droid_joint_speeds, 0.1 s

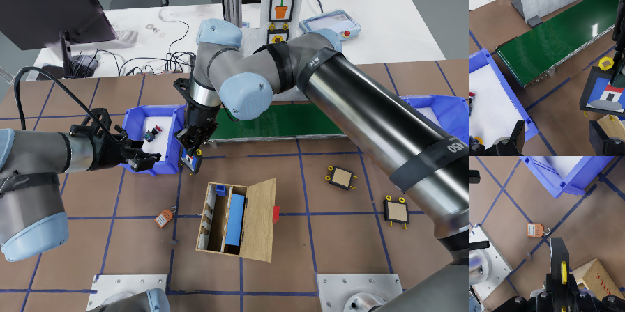R joints 116 -68 76 -90 -63 -22, 449 120 280, -32 36 -88, 62 -62 -48, 16. L joints -74 -66 -127 -56 63 49, 441 234 301, 42 -35 -84, -60 -80 4, 67. Camera 183 -26 814, 41 5 -91, -1 -100 -6

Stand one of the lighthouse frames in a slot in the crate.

[0.37, -0.63, 0.75, -0.52, -0.69, -0.64, 0.96, -0.08, -0.15, 0.22, -0.17, 0.26, -0.22, 0.55]
